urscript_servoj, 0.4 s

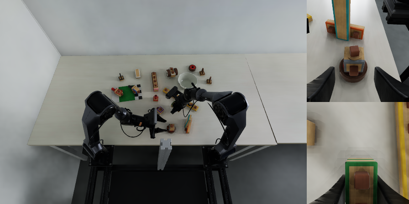R joints 31 105 -49 16 25 -35, 293 -117 35, 17 20 -96, 75 -66 -1, 31. L joints -44 110 -26 52 -53 -11, 155 -34 64, 1 -86 -50, -100 -1 0, 51. Camera -170 16 934, 48 1 -88, 2 -100 0
servoj([0.5455, 1.8308, -0.8628, 0.2815, 0.4381, -0.6047]) # right
rq_move(175) # right
servoj([-0.7709, 1.9179, -0.4565, 0.9040, -0.9312, -0.1835]) # left
rq_move(125) # left

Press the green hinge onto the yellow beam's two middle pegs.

servoj([0.4212, 1.8900, -1.2007, 0.2339, 0.8288, -0.6672]) # right
rq_move(255) # right
rq_move(123) # left
